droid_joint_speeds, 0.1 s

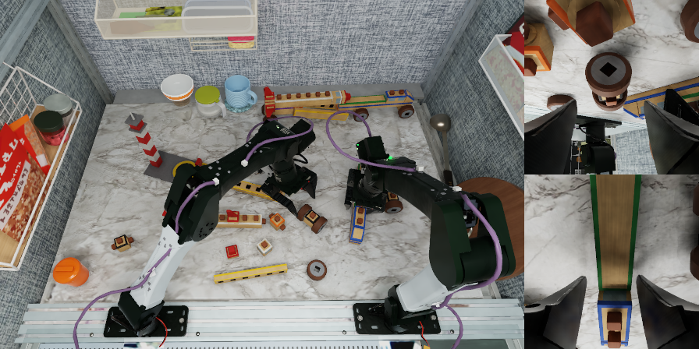R joints 9 92 54 -36 5 23, 294 -259 29, 29 -4 -96, -24 -97 -3, 54. L joints -46 138 126 -75 14 -91, 289 -92 72, -13 -22 -97, 71 -70 7, 69. Camera -117 3 859, 54 1 -84, -1 -100 -2

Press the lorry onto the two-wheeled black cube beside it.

[0.00, 0.01, 0.00, -0.01, 0.00, 0.00, 0.37, 0.00, 0.00, 0.00, 0.00, 0.00, 0.00, 0.18]
